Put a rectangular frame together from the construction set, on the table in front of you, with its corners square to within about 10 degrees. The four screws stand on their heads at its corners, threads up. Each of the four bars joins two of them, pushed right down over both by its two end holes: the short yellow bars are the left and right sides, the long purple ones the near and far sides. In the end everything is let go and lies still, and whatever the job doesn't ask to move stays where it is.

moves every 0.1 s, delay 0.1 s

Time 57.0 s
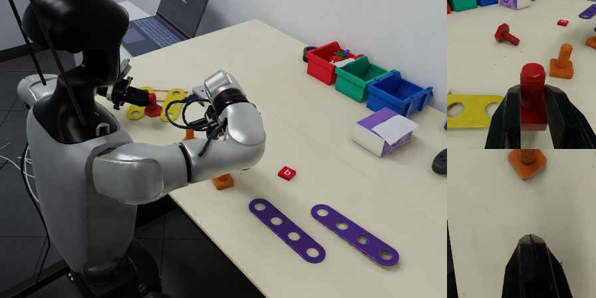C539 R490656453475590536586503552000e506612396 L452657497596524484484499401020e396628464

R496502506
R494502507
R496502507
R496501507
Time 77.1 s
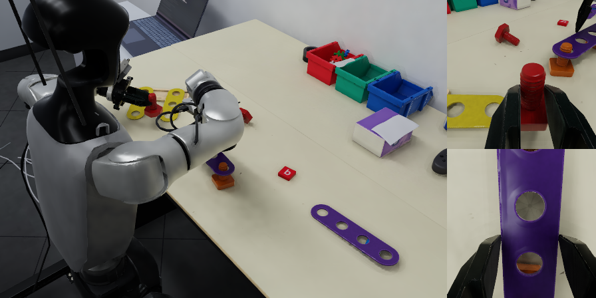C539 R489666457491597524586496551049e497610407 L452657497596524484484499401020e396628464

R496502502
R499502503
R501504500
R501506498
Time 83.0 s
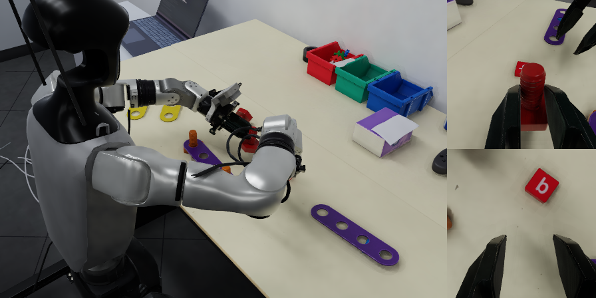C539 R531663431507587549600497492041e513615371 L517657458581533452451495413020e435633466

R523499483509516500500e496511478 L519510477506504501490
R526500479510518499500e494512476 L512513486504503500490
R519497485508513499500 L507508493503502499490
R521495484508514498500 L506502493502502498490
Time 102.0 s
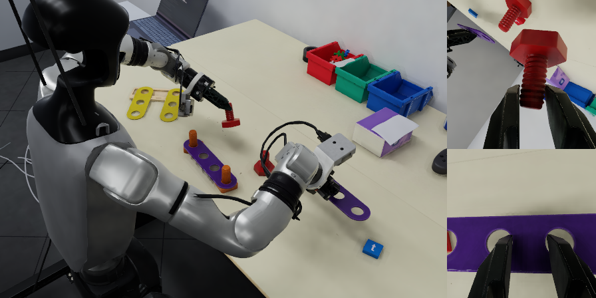C539 R554659417554573541553508416030e508629364 L503650476579544457516553583022e433608473

L502502515522506503490
L502501515522506503490
L502504516523505502490
L502505517524504502490
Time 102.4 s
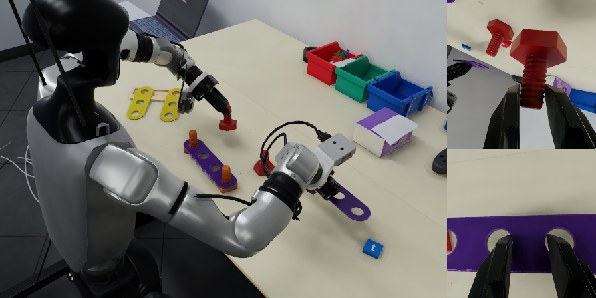C539 R554659417554573541553508416030e508629364 L502654478570561463523530593022e435606472

L502507515524504502490
L503508515523504502490
L504503512515502500490
L504502510509500498490
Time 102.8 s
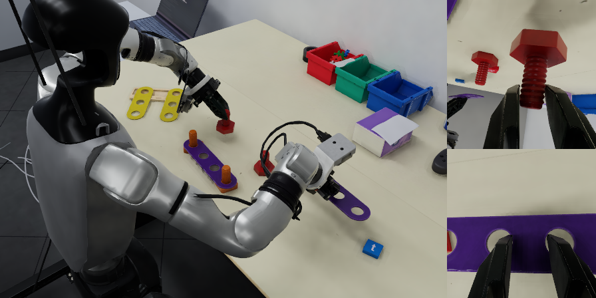C539 R554659417554573541553508416030e508629364 L501659481564572473529510595022e436605472

L505500510505498497490
L505502508504498496490
L504503509503498497490
L504501509502498497490
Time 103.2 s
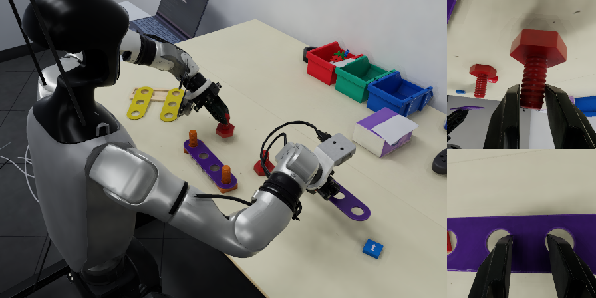C539 R554659417554573541553508416030e508629364 L501662481563574475531505595022e437606472

L505499509502498497490
L505499510502497497490
L504500510503497497490
L504498510502497497490
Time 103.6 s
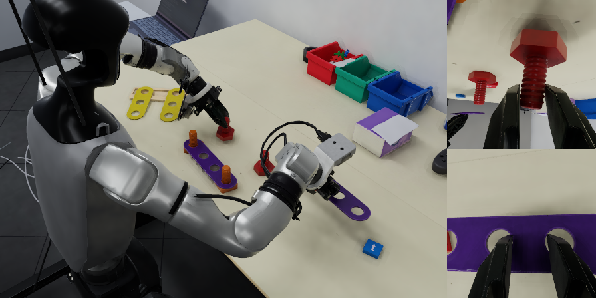C539 R554659417554573541553508416030e508629364 L501665481563574476532504595022e437607472

L504495509502497497490
L505493509501497497490
L504493509501497497490
L504492509501497497490
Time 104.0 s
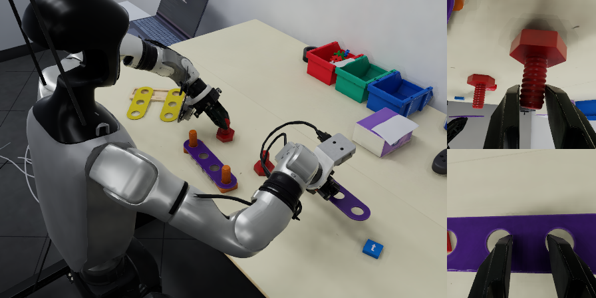C539 R554659417554573541553508416030e508629364 L501666481563574476532503595021e437608472

L504492509501497497490
L504493509501497497490
L504493509501497497490
L504492509501497497490
L504493509501497497490
L504493509501497497490
L504492509501497497490
L504492509501497497490
L504492509501497497490
L504493509501497497490
L504492509501497497490
L504493507501497497490
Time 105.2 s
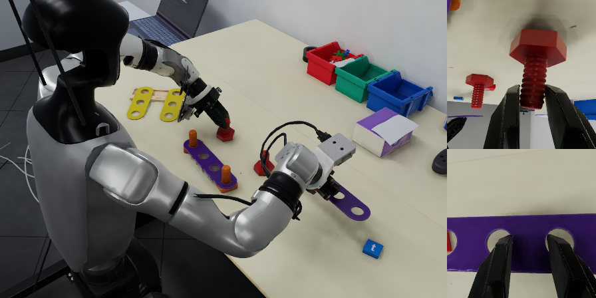C539 R554659417554573541553508416030e508629364 L501666482563574477531503595021e437608472

L503494506501498498490
L503494506
L503494506500498498490
L503494507501498498490
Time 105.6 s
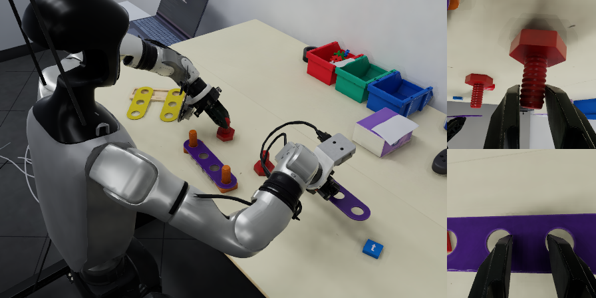C539 R554659417554573541553508416030e508629364 L501666482563574477531503595021e437608472

L504494506501498498490
L504494505501498498490
L504494505500498498490
L504494505500498497490
L504493505501498497490
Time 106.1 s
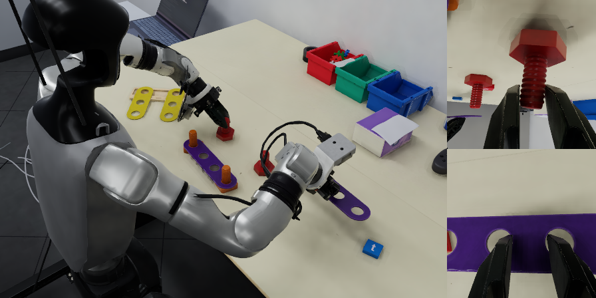C539 R554659417554573541553508416030e508629364 L501666482563574477531503595021e437608472

L504494505501498497490
L503495505
L503494506
L503494506
